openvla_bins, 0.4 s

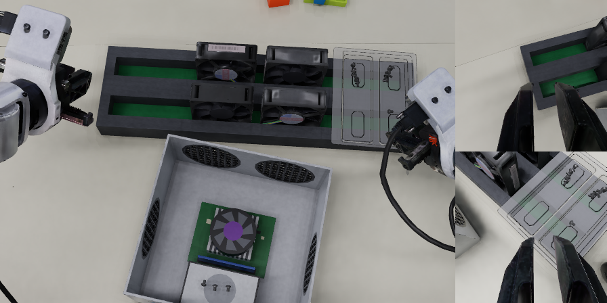R 208 -24 673, -43 -23 87, 77 -59 23, 16. L -172 -89 637, 26 -40 88, 94 32 -13, 17. Camera 721, 0 -34 -94

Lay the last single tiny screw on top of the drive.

131 121 140 126 143 165 49 128 128 128 128 128 128 55
